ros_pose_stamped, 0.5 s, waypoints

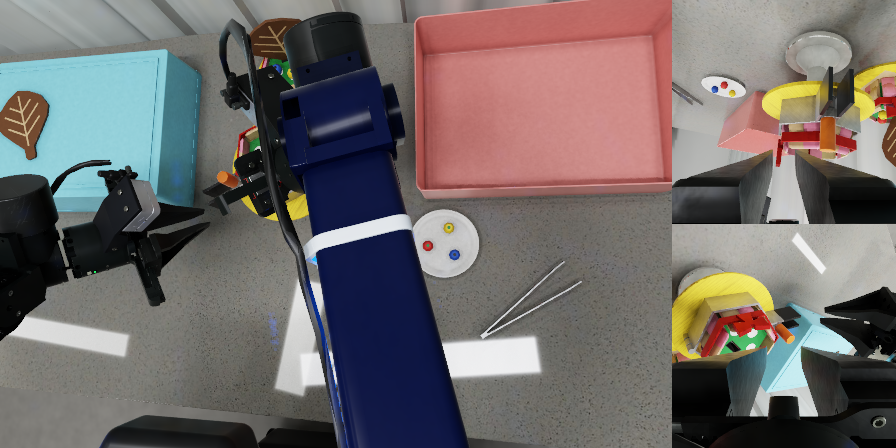R 433 -31 238, 0 64 -77, -51 66 55, 29. L 397 80 189, 34 -71 -62, 86 50 -10, 17. Camera 322 -210 726, 13 21 -97, 3 -98 -21
right_pose: {position: {x: 0.4330, y: -0.0310, z: 0.2376}, orientation: {x: -0.249, y: 0.906, z: 0.329, w: 0.090}}
right_gripper: {position: 0.0292}
left_pose: {position: {x: 0.3965, y: 0.0800, z: 0.1887}, orientation: {x: 0.428, y: 0.791, z: -0.255, w: 0.356}}
left_gripper: {position: 0.0172}

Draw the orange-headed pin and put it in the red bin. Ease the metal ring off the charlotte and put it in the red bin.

right_pose: {position: {x: 0.4554, y: 0.0435, z: 0.2118}, orientation: {x: -0.612, y: 0.695, z: 0.283, w: 0.250}}
right_gripper: {position: 0.0279}
left_pose: {position: {x: 0.4163, y: 0.1161, z: 0.1366}, orientation: {x: 0.427, y: 0.710, z: -0.291, w: 0.479}}
left_gripper: {position: 0.0181}
